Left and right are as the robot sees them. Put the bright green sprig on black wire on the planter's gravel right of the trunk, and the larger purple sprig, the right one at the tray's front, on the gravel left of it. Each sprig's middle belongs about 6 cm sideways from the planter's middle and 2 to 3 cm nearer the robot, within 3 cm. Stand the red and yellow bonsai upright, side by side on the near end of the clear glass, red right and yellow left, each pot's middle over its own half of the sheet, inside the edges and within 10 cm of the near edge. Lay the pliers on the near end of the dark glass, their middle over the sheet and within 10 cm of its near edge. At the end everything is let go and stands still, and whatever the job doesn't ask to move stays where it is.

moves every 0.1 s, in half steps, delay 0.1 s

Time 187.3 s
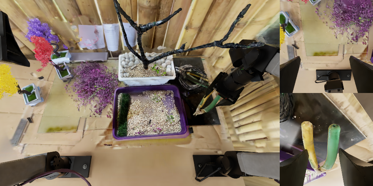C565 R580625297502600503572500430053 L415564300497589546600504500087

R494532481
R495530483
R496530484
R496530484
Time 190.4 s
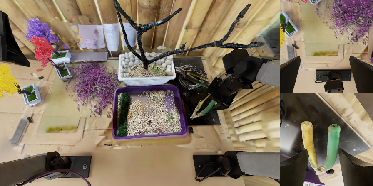C565 R580633295503600504572500431053 L415564300497589546600504500087

R500506494
R500504497
hold
hold
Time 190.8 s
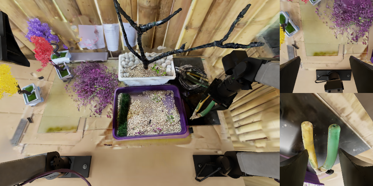C565 R579633294503600503572500431053 L415564300497589546600504500087

hold
R499504499
R499508499
R499510496
R499512496
R499510496
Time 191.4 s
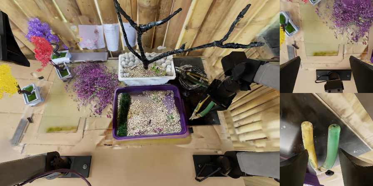C565 R579635294503600503572500431053 L415564300497589546600504500087

R497506497
hold
hold
R500500500500500500518
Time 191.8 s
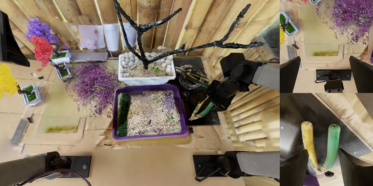C565 R579636294503600503572500431053 L415564300497589546600504500087

R500500500500500500518
R500500500500500500515
hold
hold
